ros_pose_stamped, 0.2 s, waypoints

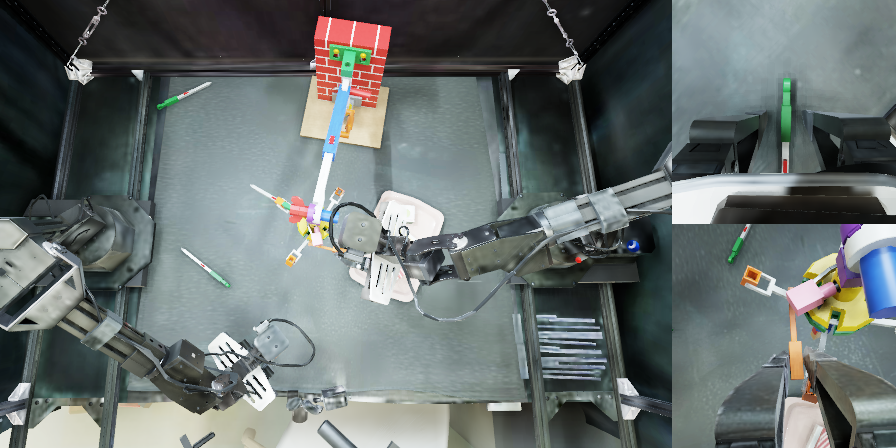R -52 -28 215, 17 70 -69, 97 -24 0, 8. L -237 136 11, 19 -22 -96, -74 -67 1, 29. Camera -165 -10 877, 23 -1 -97, -1 -100 1
right_pose: {position: {x: -0.0525, y: -0.0277, z: 0.2153}, orientation: {x: -0.725, y: -0.566, z: -0.309, w: 0.244}}
right_gripper: {position: 0.0076}
left_pose: {position: {x: -0.2372, y: 0.1365, z: 0.0110}, orientation: {x: 0.904, y: -0.401, z: 0.131, w: 0.065}}
left_gripper: {position: 0.0288}

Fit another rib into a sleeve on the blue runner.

right_pose: {position: {x: -0.0525, y: -0.0277, z: 0.2152}, orientation: {x: -0.725, y: -0.566, z: -0.308, w: 0.243}}
right_gripper: {position: 0.0000}
left_pose: {position: {x: -0.2372, y: 0.1363, z: 0.0110}, orientation: {x: 0.905, y: -0.400, z: 0.131, w: 0.065}}
left_gripper: {position: 0.0256}
